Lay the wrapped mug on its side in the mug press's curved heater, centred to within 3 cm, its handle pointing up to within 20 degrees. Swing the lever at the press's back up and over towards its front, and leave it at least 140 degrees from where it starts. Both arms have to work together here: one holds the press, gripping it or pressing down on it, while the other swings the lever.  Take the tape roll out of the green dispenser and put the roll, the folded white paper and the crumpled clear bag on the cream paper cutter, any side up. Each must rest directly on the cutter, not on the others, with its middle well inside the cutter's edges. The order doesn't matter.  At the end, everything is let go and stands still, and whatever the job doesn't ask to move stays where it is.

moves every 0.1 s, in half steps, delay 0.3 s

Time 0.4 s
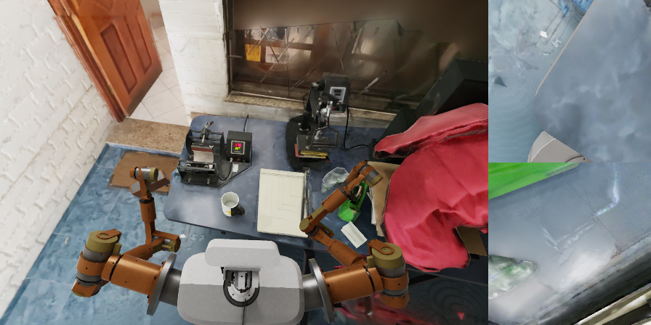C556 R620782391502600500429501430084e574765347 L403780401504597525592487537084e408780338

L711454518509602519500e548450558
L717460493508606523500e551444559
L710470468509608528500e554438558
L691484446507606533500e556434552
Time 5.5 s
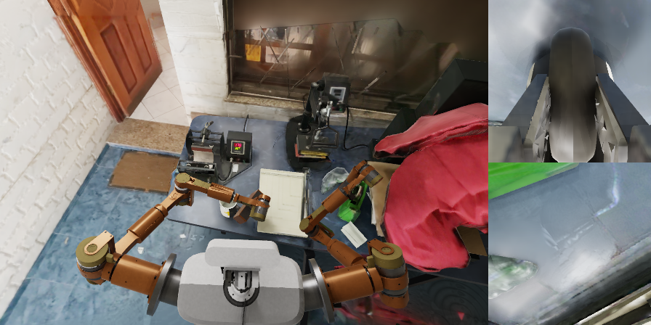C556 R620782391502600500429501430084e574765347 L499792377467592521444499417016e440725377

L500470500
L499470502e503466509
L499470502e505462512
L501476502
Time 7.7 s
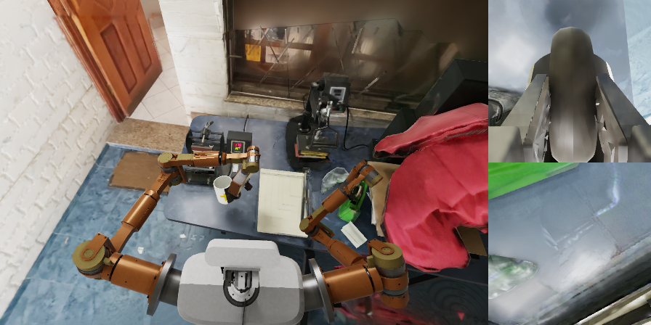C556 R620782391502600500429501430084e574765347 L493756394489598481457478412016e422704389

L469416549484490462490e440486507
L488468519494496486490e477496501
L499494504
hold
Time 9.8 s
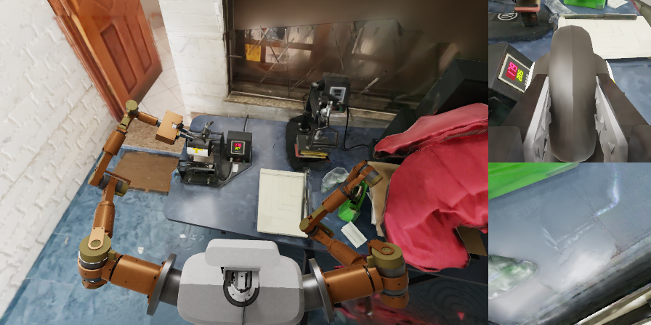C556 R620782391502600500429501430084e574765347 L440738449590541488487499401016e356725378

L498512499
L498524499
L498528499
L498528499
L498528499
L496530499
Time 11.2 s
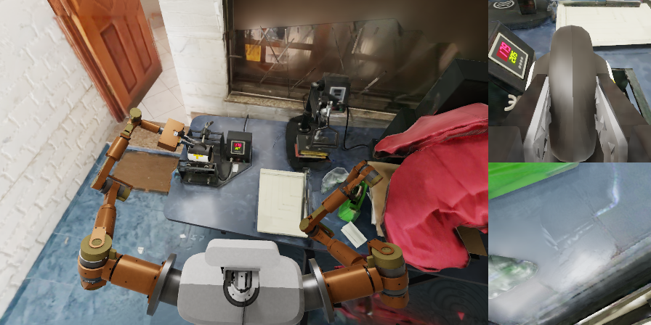C556 R620782391502600500429501430084e574765347 L439752449590541488487499401016e357731376

L500516500
L500524500
L500528500
L500528500
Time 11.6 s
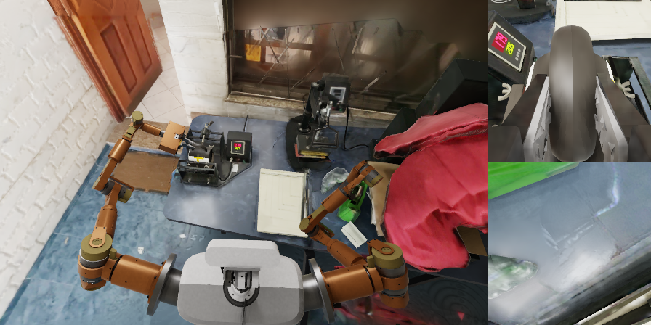C556 R620782391502600500429501430084e574765347 L439757449590541488487500401016e359732375

L500530500
L500526500
L501524502
L502526507
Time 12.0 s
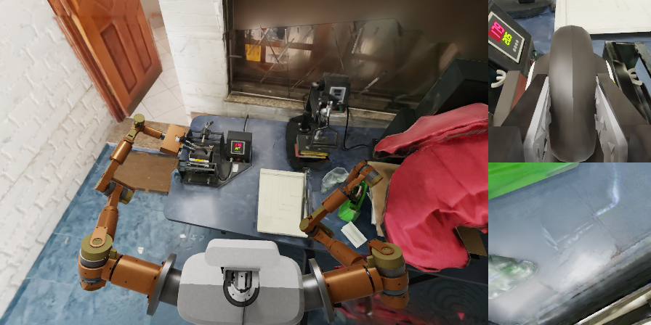C556 R620782391502600500429501430084e574765347 L439763449590541488487500401016e360734375

L502528507
L501518504
L501516504
L502518507
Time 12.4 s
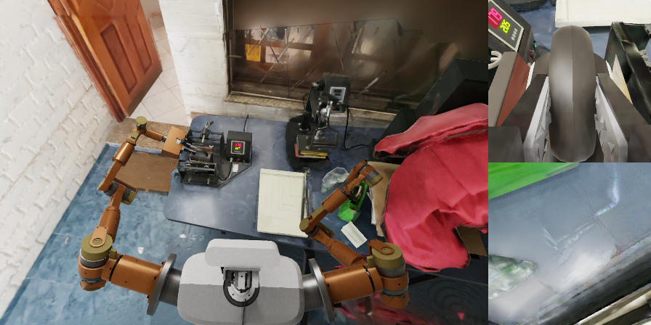C556 R620782391502600500429501430084e574765347 L439769450591541488487500401016e362735376

L502514507
L501512504
L501508502500500500527
L500502500500500500526
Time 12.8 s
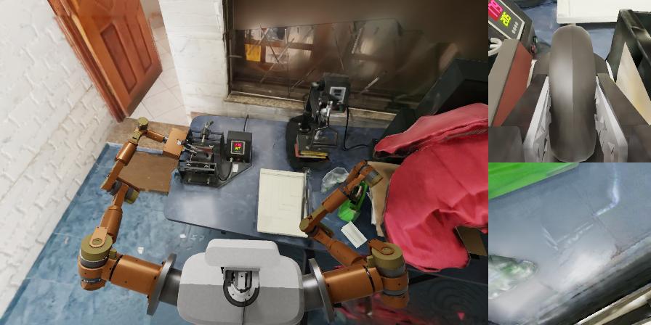C556 R620782391502600500429501430084e574765347 L440771451591540488487500401016e365735377

L500502500500500500515
hold
hold
hold
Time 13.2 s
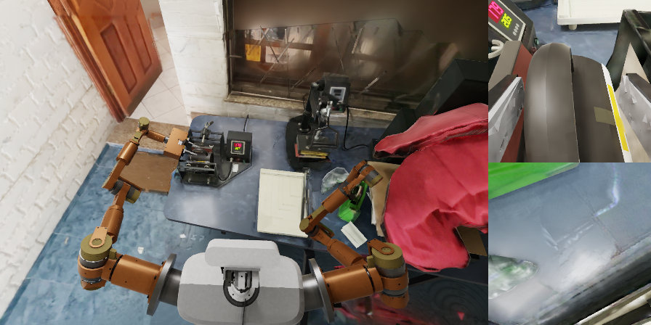C556 R620782391502600500429501430084e574765347 L440771452591540488487500401041e366735377

L492492500
L481486501
L478482504
L480482505
L482480503
L480480503
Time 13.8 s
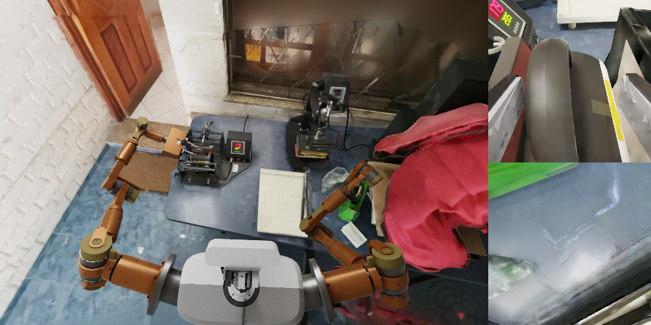C556 R620782391502600500429501430084e574765347 L438770452591540488487500401041e365734377

L480480503
L480480503
L487476502
L491472502
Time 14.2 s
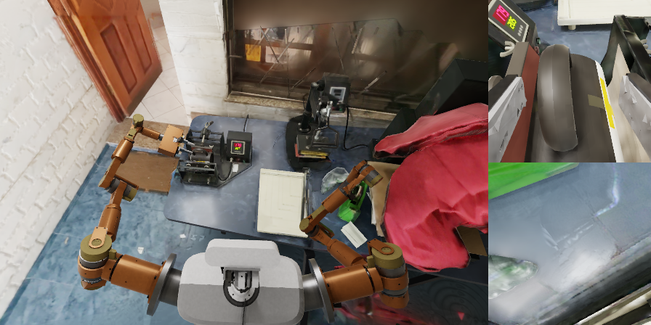C556 R620782391502600500429501430084e574765347 L434766452591540488487500401041e363731378

L493472502
L493472502
L496474501
L496472501
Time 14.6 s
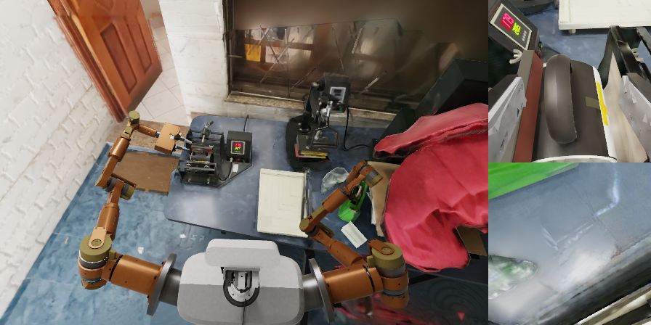C556 R620782391502600500429501430084e574765347 L431761453591540488487500401041e361729378

L496472501
L496470501
L498472501
L498472501
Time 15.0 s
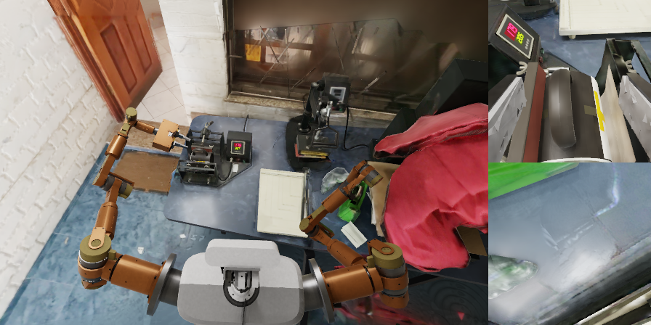C556 R620782391502600500429501430084e574765347 L430755453591540488487500401041e359727378

L498478501
L498478501
L498474499
L496470499
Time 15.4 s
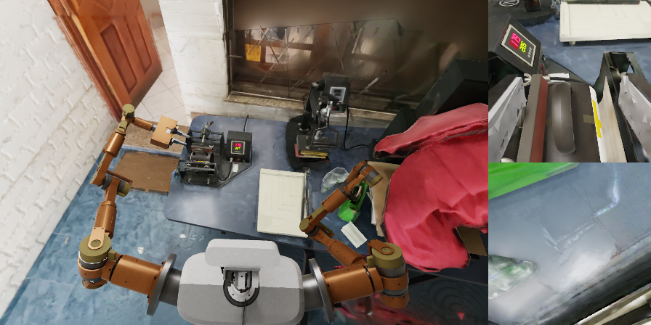C556 R620782391502600500429501430084e574765347 L430750453591540488487500401041e358725378

L496470501
L498472501
L499478502
L499490502
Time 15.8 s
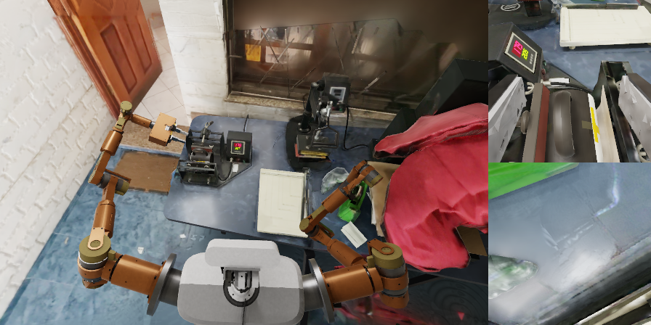C556 R620782391502600500429501430084e574765347 L429744453591540488487500401041e357723379

hold
hold
hold
L498500499457480506500
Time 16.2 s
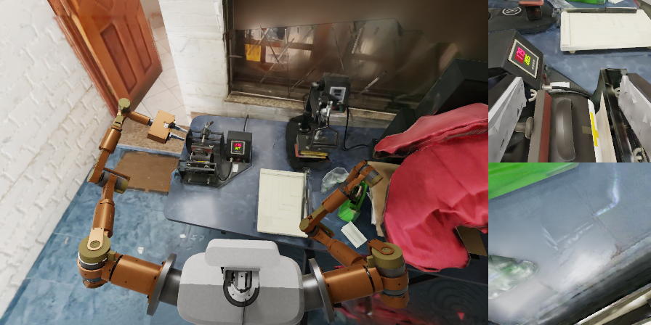C556 R620782391502600500429501430084e574765347 L429741453591540488487500401041e356722379

L498500499413460512500
L500500500404456514500
L500500500404458514500
L500500500402458513500
L500500500402456513500
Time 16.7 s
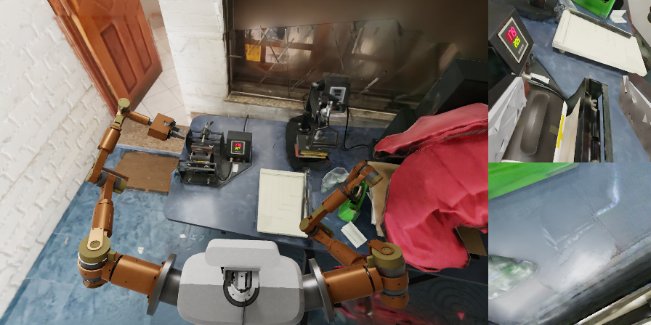C556 R620782391502600500429501430084e574765347 L429741453591540488511450414041e355721379

L500500500404456514500
L498500501404456514500
L498500499405456512500
L500500500405456512500
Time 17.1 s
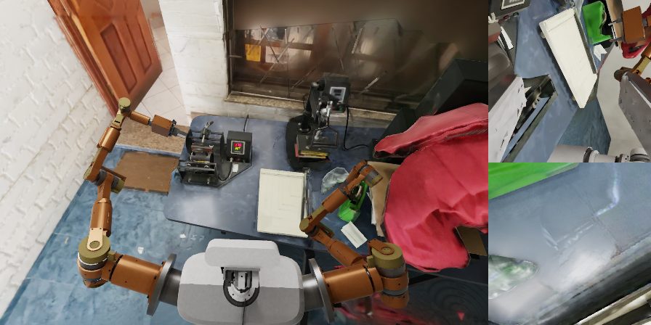C556 R620782391502600500429501430084e574765347 L429741453591540488538410480041e354718379

L500500500446476507500
L498500499489496501500
L500500500
hold
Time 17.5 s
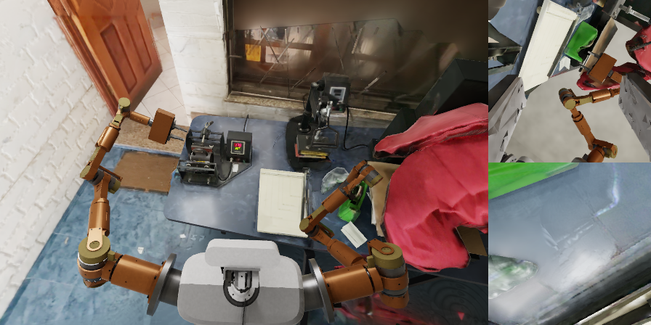C556 R620782391502600500429501430084e574765347 L429741453591540488541420545041e353717379

hold
hold
R501502488500500494491
R501504475498500485491
R500506471497500482500e524538459
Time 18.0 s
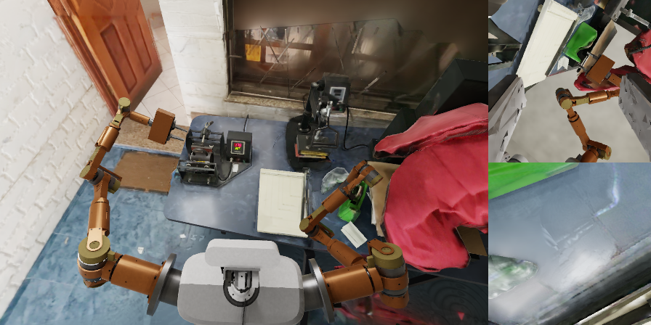C556 R620782391502600500429501430084e575766346 L429741453591540488541420544041e353716379

R500506471496500484500e539544459
R506504479497498489500
R503502482499498489491
R501504475498500485491e532530468
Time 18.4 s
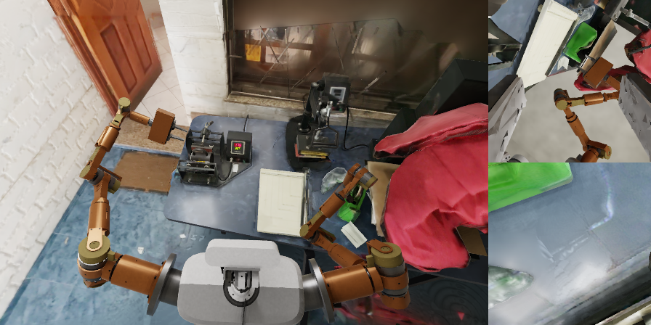C556 R620783386513599498429508430076e576770340 L429741453591540488541420544041e353716379

R500506471497500482500e547536462
R507506469497500482500
R504504480499500489500
R503504482498500491491e535518479
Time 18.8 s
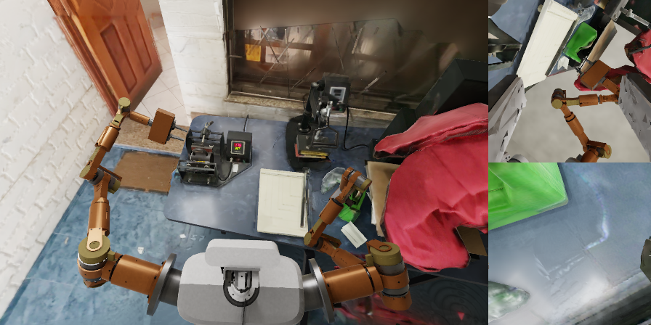C556 R621783381523597497431514429068e582776334 L429741453591540488541420544041e353716379

R507506477498500487491e547524474
R512508472497498482500
R508508471496498484500
R506506479497500489500
